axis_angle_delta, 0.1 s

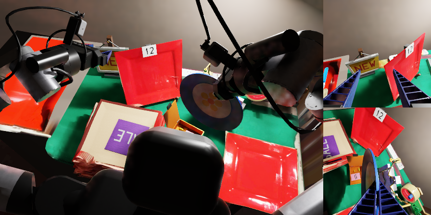R 394 -81 316, 47 45 -76, 86 -42 29, 6. L 468 300 290, 89 -16 -43, -18 -98 0, 69. Camera -76 -40 843, 55 13 -83, 24 -97 0

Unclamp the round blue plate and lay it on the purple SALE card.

right position: -1.5 0.9 -0.7; rotation: 0.41 0.86 -0.32 9.5; gripper: 0.0
left position: 0.0 0.0 0.0; rotation: 0.35 0.52 -0.78 0.1; gripper: 7.0
